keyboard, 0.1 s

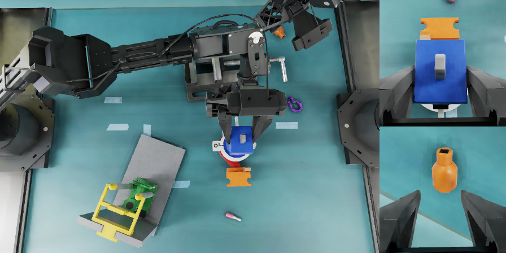R 234 631 444, 14 96 25, -85 24 -47, 39. L 99 545 99, 0 70 -71, -100 -1 -1, 46. Camera 673, -2 97 23, 100 2 0

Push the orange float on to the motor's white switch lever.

R> f3 w1 x1 L> x13
